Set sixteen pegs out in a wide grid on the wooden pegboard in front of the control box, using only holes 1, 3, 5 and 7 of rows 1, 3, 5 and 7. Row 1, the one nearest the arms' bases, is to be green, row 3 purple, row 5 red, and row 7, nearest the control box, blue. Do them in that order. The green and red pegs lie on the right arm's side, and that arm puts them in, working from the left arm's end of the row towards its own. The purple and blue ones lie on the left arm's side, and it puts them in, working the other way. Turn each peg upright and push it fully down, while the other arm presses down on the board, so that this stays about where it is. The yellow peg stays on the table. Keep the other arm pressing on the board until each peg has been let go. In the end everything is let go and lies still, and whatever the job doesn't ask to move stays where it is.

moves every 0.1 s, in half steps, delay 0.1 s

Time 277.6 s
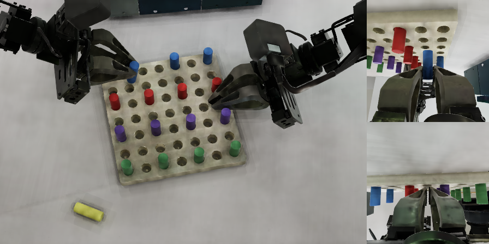C567 R513672332418555483519499402002 L484665343576565510484503599012

R503524486499496494500 L505496520499490485490
R503524486499496494500 L502496519499490487490
R503526486498496493500 L501494521502492490490
R503524488498496493500 L500494518504494493490
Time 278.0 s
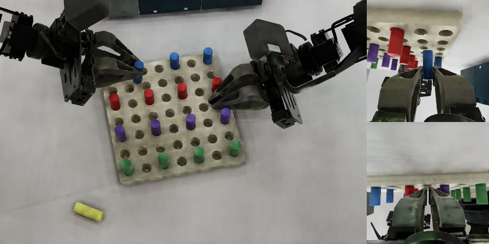C567 R513672332418555483519499402002 L486666344579560512479508598012

R503526486498496493500 L497496520503496495490
R503526486498496493500 L500494518503498495490
R503524486499496494500 L500494518505498495490
R503524486499496494500 L498496518505498497490
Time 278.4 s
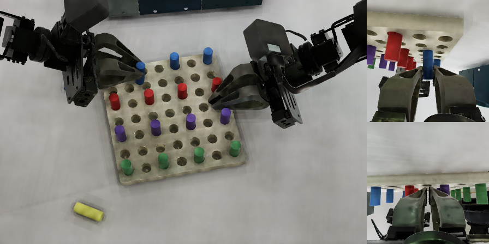C567 R513672332418555483519499402002 L486668344580558513478509597012

R503526486498496493500 L498500518507498498490
R503524488498496493500 L496500517
R503524488498496493500 L495504513
R503526486498496493500 L495508511
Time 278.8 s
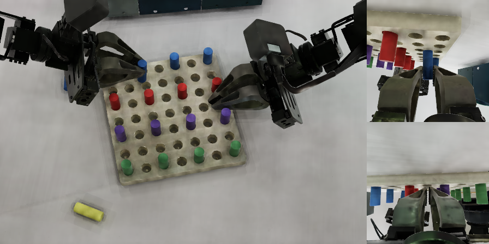C567 R513672332418555483519499402002 L487668345581557514478508597012

R503526486498496493500 L495510511
R503524486499496494500 L493508511
R503524486499496494500 L494508509
R503526486498496493500 L494506509
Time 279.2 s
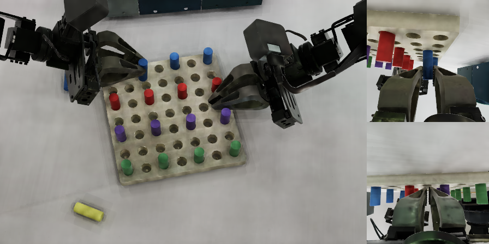C567 R513672332418555483519499402002 L487668346582556514478508597012

R503524488498496493500 L494506509
R503526486498496493500 L494506509
R503526486498496493500 L494506509
R503524486499496494500 L494506509
R503524486499496494500 L491508510
R503526486498496493500 L493504513
R503524488498496493500 L490502516
R503526486498496493500 L489500518
R503526486498496493500 L489500518
R503524486499496494500 L489502518
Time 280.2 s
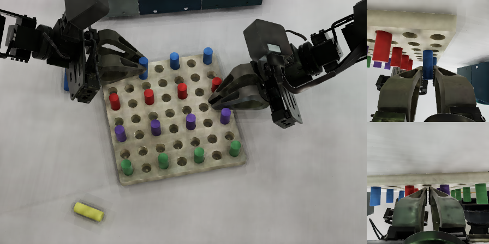C567 R513672332418555483519499402002 L487668346582556514478508597012

R503524486499496494500 L489502520
R503526486498496493500 L488502522
R503524488498496493500 L487502521
R503526486498496493500 L490502516
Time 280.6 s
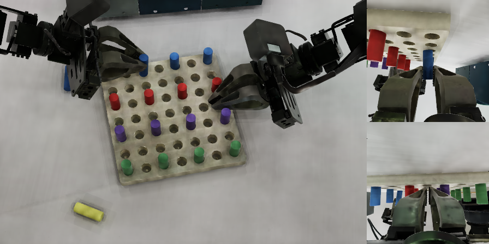C567 R513672332418555483519499402002 L487668348582556514478508597012

R503526486498496493500 L495502513
R503524486499496494500 L495500511
R503524486499496494500 L497494512
R503526486498496493500 L499494512
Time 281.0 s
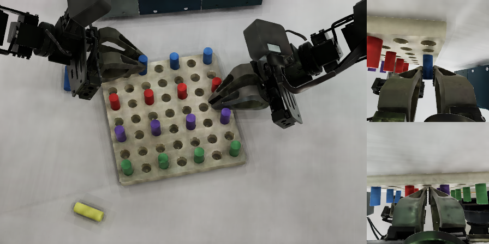C567 R513672332418555483519499402002 L487670348581557514478508597012

R503524488498496493500 L500496510
R503526486498496493500 L497496512
R503526486498496493500 L498498510
R503526486498496493500 L497500505
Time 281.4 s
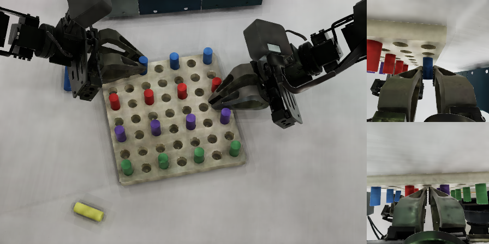C567 R513672332418555483519499402002 L487671348581557514477509597012

R503524486499496494500 L497500505
R503524486499496494500 L495504505
R503526486498496493500 L495504503
R503524488498496493500 L495504503
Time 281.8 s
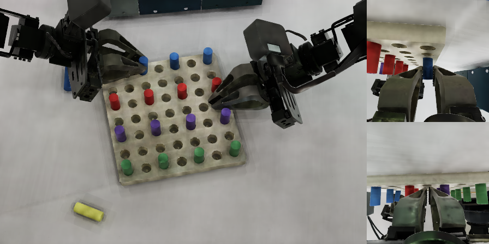C567 R513672332418555483519499402002 L487671348581556514478507597012

R503526486498496493500 L495504505
R503526486498496493500 L495502505
R503524486499496494500 L495502505
R503524486499496494500 L495502505
R503526486498496493500 L495502505
R503524488498496493500 L495502505
R503526486498496493500 L495502505
R503526486498496493500 L495502505501500502520
R503524486499496494500 L495502505501500502520
R503524486499496494500 L497500505501500502515
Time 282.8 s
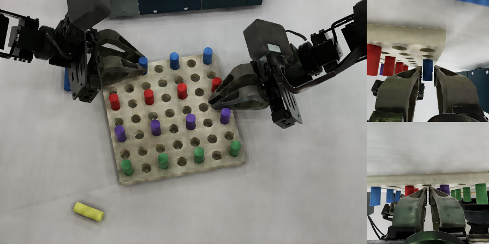C567 R513672332418555483519499402002 L487672348581557514478508597022

R503526486498496493500 L499492506
R503524488498496493500 L500490508
R503526486498496493500 L500490508
R503526486498496493500 L499492506
R503524486499496494500 L494472507503504503500
R503524486499496494500 L490452508506508508500
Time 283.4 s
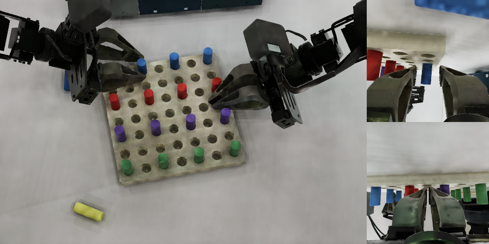C567 R513672332418555483519499402002 L486672348580558514478508597030

R503526486498496493500 L490456506510518519500
R503524488498496493500 L491474504512524528500
R503526486498496493500 L491486502515528532500
R503526486498496493500 L496490499516530535500
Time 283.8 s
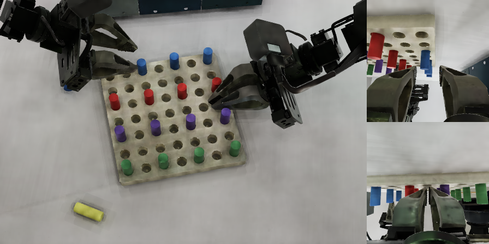C567 R513672332418555483519499402002 L484667349574567508487502599030

R503526486498496493500 L498488500518532535500
R503524486499496494500 L499490498518530535500
R503524486499496494500 L496492499518528535500
R503526486498496493500 L496490499518528535500
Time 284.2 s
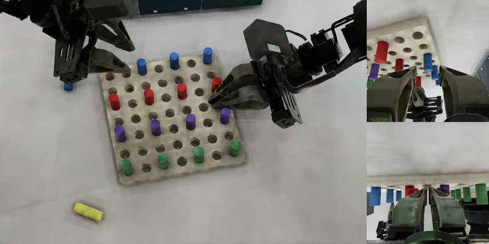C567 R513672332418555483519499402002 L482666348559581503505493600030

R503524488498496493500 L494492499520528536500
R503526486498496493500 L494490501521528534500
R503526486498496493500 L494490501522528534500
R503524486499496494500 L494492501522528534500
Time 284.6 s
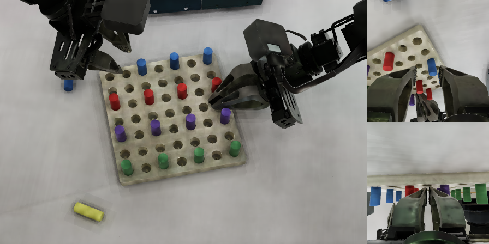C567 R513672332418555483519499402002 L479666347541591503524486596030

R503524486499496494500 L492492498522528534500
R503526486498496493500 L491494496521528534500
R503524488498496493500 L489496493523528532500
R503526486498496493500 L487496493523528532500
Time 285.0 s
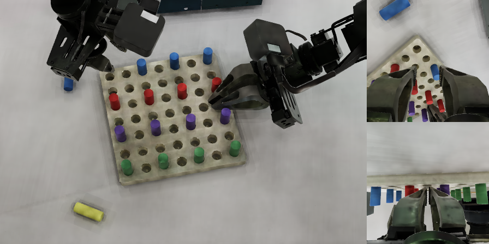C567 R513672332418555483519499402002 L477665347522597509542482589030

R503526486498496493500 L487494493523530530500
R503524486499496494500 L487496493521532530500
R503524486499496494500 L485496492521532530500
R503526486498496493500 L484498490521532530500
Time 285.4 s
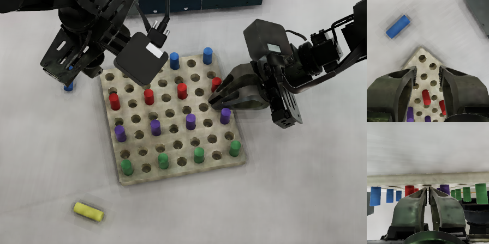C567 R513672332418555483519499402002 L473664346506598519560481578030

R503524488498496493500 L484498490522534528500
R503526486498496493500 L482498489521538526500
R503526486498496493500 L478500488521538524500
R503524486499496494500 L476500488519538523500
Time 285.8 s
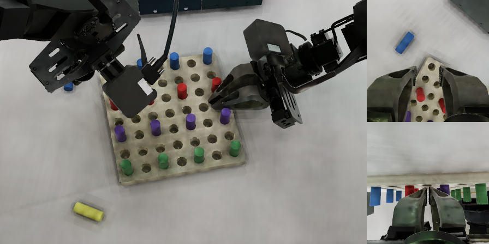C567 R513672332418555483519499402002 L468664345494595532576484562030

R503524486499496494500 L477502486516538520500
R503526486498496493500 L477504484514536518500
R503524488498496493500 L481504485511530515500
R503526486498496493500 L481506485507528512500
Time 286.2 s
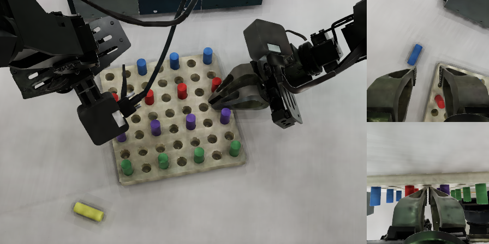C567 R513672332418555483519499402002 L463663343490590543589489545030

R503526486498496493500 L479508487504524509500
R503524486499496494500 L476508488502520507500
R503524486499496494500 L474508489502518507500
R503526486498496493500 L476508490502516507500
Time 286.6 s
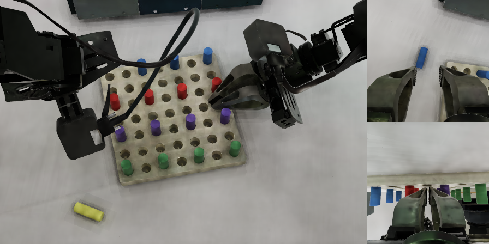C567 R513672332418555483519499402002 L460663342491588547595492532030

R503524488498496493500 L483508492501510504500
R503526486498496493500 L487512495499510504500
R503524486499496494500 L489514495497510503500
R503524486499496494500 L485518494497508503500
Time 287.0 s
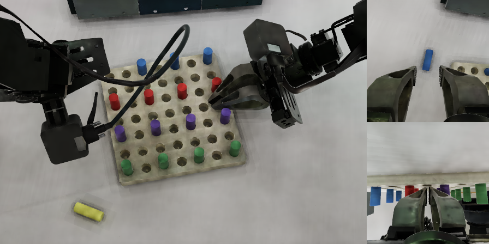C567 R513672332418555483519499402002 L457663342492586550597494525030

R503526486498496493500 L485520494497508503500
R503524488498496493500 L485522492495508503500
R503526486498496493500 L488524491495508503500
R503526486498496493500 L486522490495506503500
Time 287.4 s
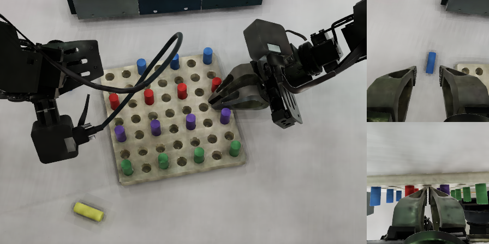C567 R513672332418555483519499402002 L455664343493586551598495521030

R503524486499496494500 L490520489495506503500
R503524486499496494500 L494522492496506501500
R503526486498496493500 L499522494494506501500
R503524488498496493500 L499524496493506502500
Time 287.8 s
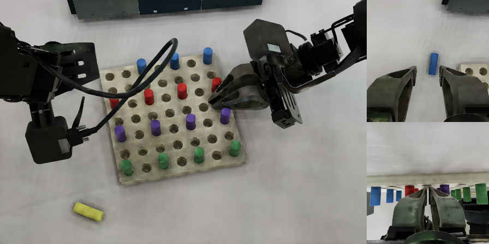C567 R513672332418555483519499402002 L454665343494586551598496518030

R503526486498496493500 L501524496496506501500
R503526486498496493500 L502520500498508501500
R503524486499496494500 L503518503498508501500
R503524486499496494500 L505518503496508501500
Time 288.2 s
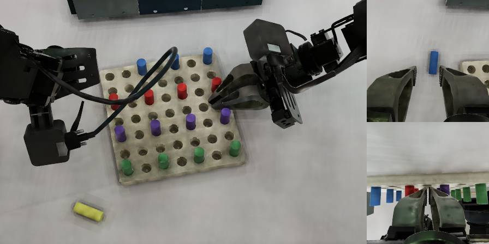C567 R513672332418555483519499402002 L455667343495586550599498514030

R503526486498496493500 L506516501496506501500
R503524488498496493500 L502514499
R503526486498496493500 L500512498
R503526486498496493500 L500512498
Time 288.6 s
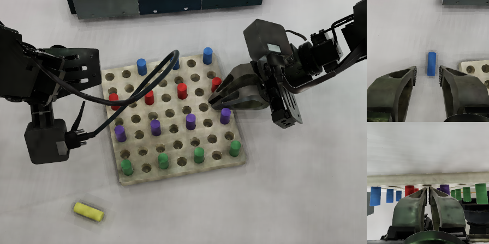C567 R513672332418555483519499402002 L455668344496587550599498512030

R503524486499496494500 L501512496
R503524486499496494500 L501512496
R503526486498496493500 L500508498
R503524488498496493500 L500504500
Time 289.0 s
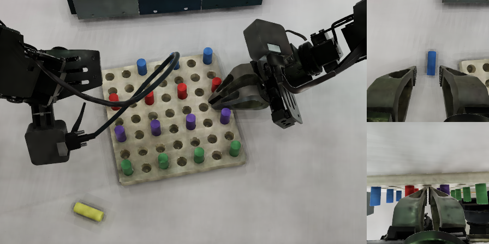C567 R513672332418555483519499402002 L455669344496587549599498511030

R503526486498496493500 L498502500
R503526486498496493500
R503524486499496494500
R503524486499496494500
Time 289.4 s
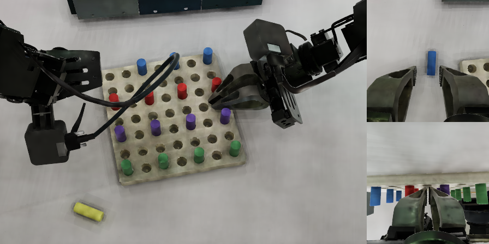C567 R513672332418555483519499402002 L455670344496587549599498511030

R503526486498496493500
R503524488498496493500 L503510503500506500500
R503526486498496493500 L509522506498512501500
R503526486498496493500 L509520506498512501500
R503526486498496493500 L507520506498508501500
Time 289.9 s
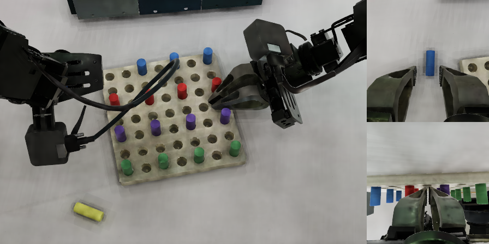C567 R513672332418555483519499402002 L456672344498588548600499507030

R503524486499496494500 L503522503
R503524486499496494500 L500520502
R503526486498496493500 L500518502
R503524488498496493500 L500514502
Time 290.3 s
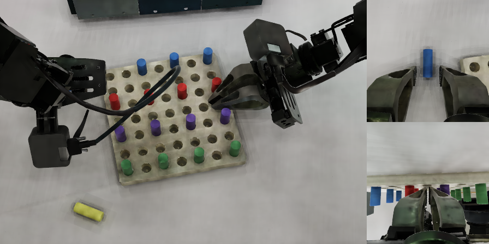C567 R513672332418555483519499402002 L457676344499588547600498505030

R503526486498496493500 L498514500
R503526486498496493500 L498508500501502502470
R503524486499496494500 L499506498500504502470
R503524486499496494500 L497506495498502501483
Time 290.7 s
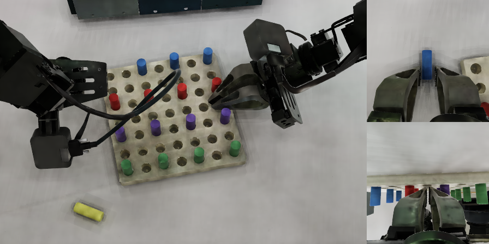C567 R513672332418555483519499402002 L457677345499588548600498505015

R503526486498496493500 L498506493498500501489
R503524488498496493500 L495506495498500501490
R503526486498496493500 L496506493498500501490
R503526486498496493500 L497496495499498498490
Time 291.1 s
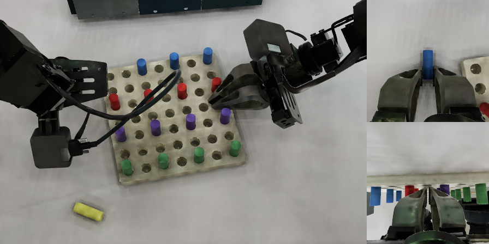C567 R513672332418555483519499402002 L457677345499588548600499504012

R503526486498496493500 L499484498498494493490
R503524486499496494500 L500478500496484483490
R503524486499496494500 L502476500495474472490
R503526486498496493500 L502478500494470468490
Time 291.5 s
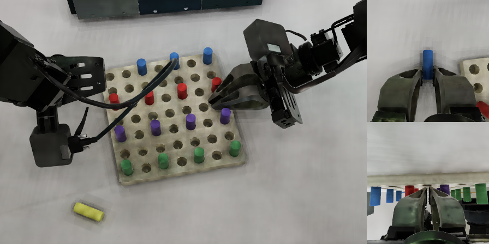C567 R513672332418555483519499402002 L457676344502589546599493510012

R503524488498496493500 L502480500494470466490
R503526486498496493500 L506478501492470465490
R503526486498496493500 L508478502492470465490
R503524486499496494500 L510478502492470465490
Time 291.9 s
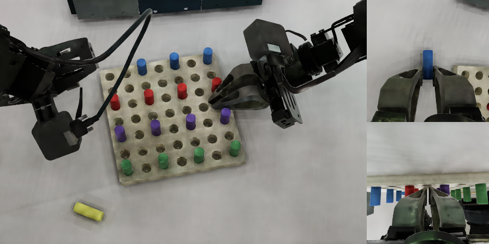C567 R513672332418555483519499402002 L457673344512590543592474529012

R503524486499496494500 L510480500490470467490
R503526486498496493500 L512478503490470467490
R503524488498496493500 L511476505490474467490
R503526486498496493500 L511478505489474469490
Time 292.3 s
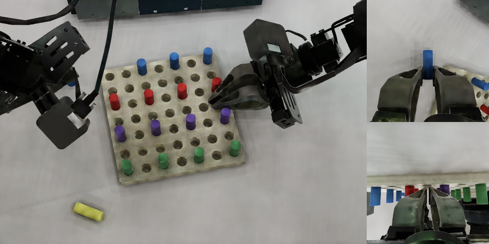C567 R513672332418555483519499402002 L459671343522589539577459549012

R503526486498496493500 L513478505488474466490
R503524486499496494500 L515478506488474466490
R503524486499496494500 L515476506486474466490
R503526486498496493500 L515478506483472467490
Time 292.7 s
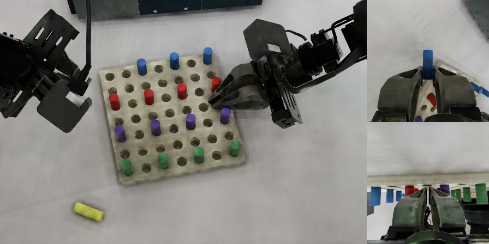C567 R513672332418555483519499402002 L461669343534587536559451564012

R503524488498496493500 L515478506483474467490
R503526486498496493500 L516480504483476469490
R503526486498496493500 L516484504481476469490
R503524486499496494500 L518488502479476468490
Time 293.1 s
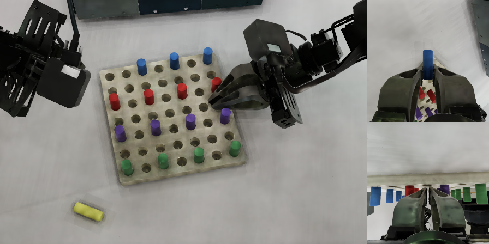C567 R513672332418555483519499402002 L463667343544583533537450578012

R503524486499496494500 L518488502477476468490
R503526486498496493500 L518488502475476467490
R503524488498496493500 L518488502475478467490
R503526486498496493500 L517490504475480469490
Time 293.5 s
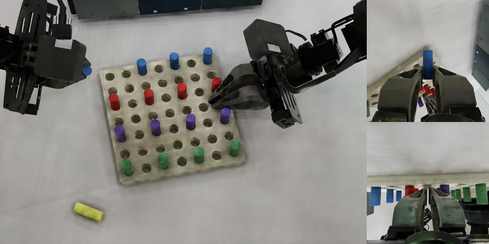C567 R513672332418555483519499402002 L466665343555578528515457589012

R503524486499496494500 L517490504475480469490
R503524486499496494500 L517490504473480469490
R503526486498496493500 L517492504473480469490
R503524488498496493500 L517494504470482470490
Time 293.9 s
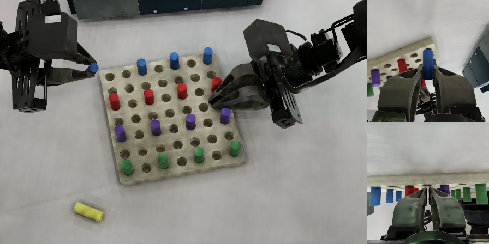C567 R513672332418555483519499402002 L469665342566572523496472596012

R503526486498496493500 L517496504470484470490
R503526486498496493500 L513498507472486472490
R503524486499496494500 L511502507473486475490
R503524486499496494500 L506500508478488480490
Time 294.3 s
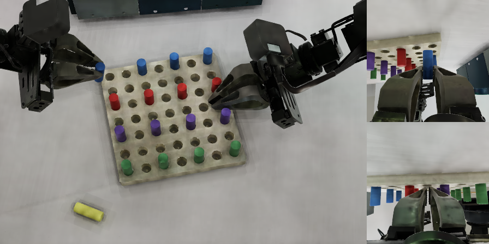C567 R513672332418555483519499402002 L472665342575564517483493598012

R503526486498496493500 L505498505481490483490
R503524488498496493500 L504500507488494489490
R503526486498496493500 L504502507496498493490
R503526486498496493500 L504502509499498494490
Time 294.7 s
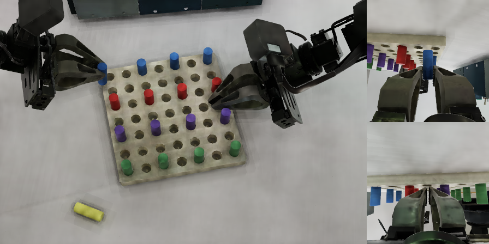C567 R513672332418555483519499402002 L473666343579559515478506597012

R503524486499496494500 L504504507
R503524486499496494500 L504504509
R503526486498496493500 L504504509
R503524488498496493500 L504502509
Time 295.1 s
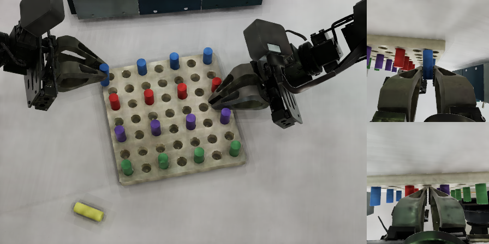C567 R513672332418555483519499402002 L473668343580558515477508597012

R503526486498496493500 L503506505
R503526486498496493500 L501510502
R503524486499496494500 L502510500
R503524486499496494500 L500510500
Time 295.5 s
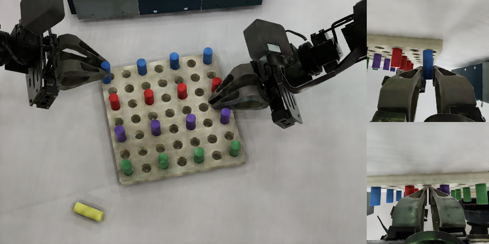C567 R513672332418555483519499402002 L474668344581556515477507597012

R503526486498496493500 L500508500
R503524488498496493500 L500508500
R503526486498496493500 L500508500
R503526486498496493500 L500508500
R503524486499496494500 L500510498
R503524486499496494500 L500510498
R503526486498496493500 L500508498
R503524488498496493500 L500506500
R503526486498496493500 L501502502
R503526486498496493500 L501502502
R503524486499496494500 L501504506
R503524486499496494500 L502504507
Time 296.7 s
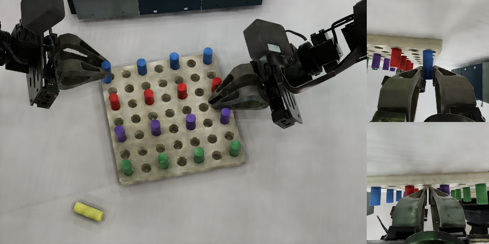C567 R513672332418555483519499402002 L474668345581556515477507597012

R503526486498496493500 L502506509
R503524488498496493500 L503504511
R503526486498496493500 L502506509
R503526486498496493500 L502506507
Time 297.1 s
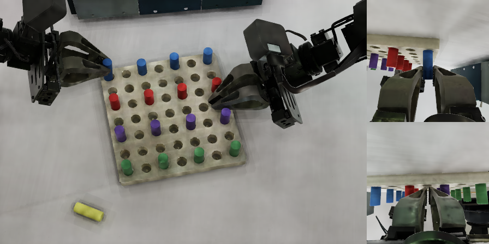C567 R513672332418555483519499402002 L474668346581556515477507597012

R503524486499496494500 L503504505
R503524486499496494500 L505506503
R503526486498496493500 L503504503
R503524488498496493500 L504502501
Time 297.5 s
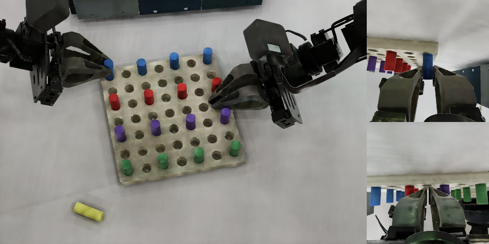C567 R513672332418555483519499402002 L474669346581557515477507597012

R503526486498496493500 L503502503
R503526486498496493500 L503504503
R503524486499496494500 L502504500
R503524486499496494500 L502504500
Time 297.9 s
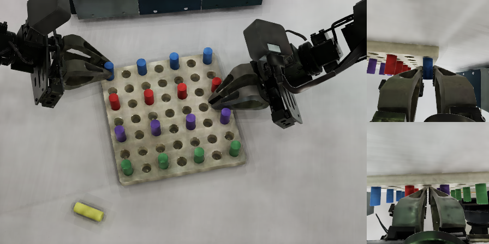C567 R513672332418555483519499402002 L474671346580557515477508597012

R503526486498496493500 L500506498
R503524488498496493500 L503506497
R503526486498496493500 L501506496
R503526486498496493500 L500506498
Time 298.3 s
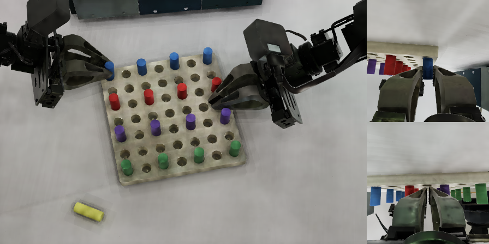C567 R513672332418555483519499402002 L474671346581557515477507597012

R503524486499496494500 L501506496
R503524486499496494500 L501506496
R503526486498496493500 L501506496
R503524488498496493500 L501504496
R503526486498496493500 L501504496
R503526486498496493500 L501504496500500502520
R503524486498496493500 L501504496500500502520
R503524486499496494500 L501504496500502502515
R503524486499496494500 L503498497
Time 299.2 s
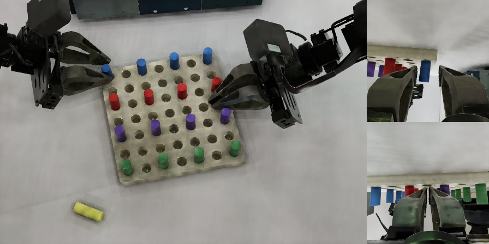C567 R513672332418555483519499402002 L474672346580558516476507597029

R503526486498496493500 L502498499
R503524488498496493500 L502496500
R503526486498496493500 L502496500
R503526486498496493500 L500486500500498500500
R503524486499496494500 L496474499
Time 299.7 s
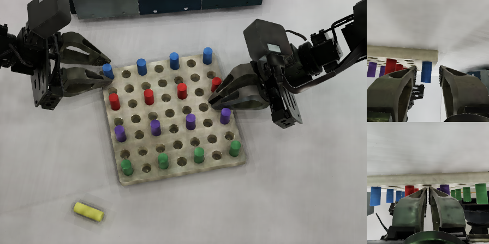C567 R513672332418555483519499402002 L474672346580558515477507597030

R503524486499496494500 L491464502501496502500
R503526486498496493500 L489460503503496503500
R503524488498496493500 L487460503503494503500
R503526486498496493500 L487466503501494502500
